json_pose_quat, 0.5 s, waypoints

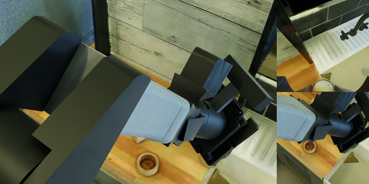R 372 -62 53, 60 -35 -72, -50 -86 0, 45. Camera 16 -131 633, 51 34 -79, 56 -83 0
{"arm": {"position": [0.372, -0.062, 0.053], "rotation": [0.098, 0.895, -0.241, 0.363], "gripper": 0.045}}

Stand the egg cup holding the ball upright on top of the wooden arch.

{"arm": {"position": [0.366, -0.006, 0.111], "rotation": [0.102, 0.894, -0.243, 0.363], "gripper": 0.036}}
